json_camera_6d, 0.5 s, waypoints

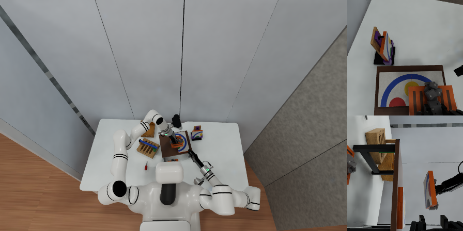R 110 248 1277, -58 -66 48, -2 -58 -81, 31. L 18 173 1289, 36 49 79, 18 80 -57, 20. Camera 1384, -1 -55 -83
{"right": {"position": [0.110, 0.248, 1.277], "rotation": [-0.818, 0.477, -0.322, -0.019, -0.581, -0.813], "gripper": 0.031}, "left": {"position": [0.018, 0.173, 1.289], "rotation": [0.917, -0.345, -0.202, 0.175, 0.801, -0.573], "gripper": 0.020}}

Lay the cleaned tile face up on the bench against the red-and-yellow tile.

{"right": {"position": [0.111, 0.246, 1.273], "rotation": [-0.654, 0.628, -0.422, -0.018, -0.570, -0.821], "gripper": 0.031}, "left": {"position": [0.039, 0.184, 1.290], "rotation": [0.934, -0.180, -0.309, -0.027, 0.825, -0.564], "gripper": 0.000}}
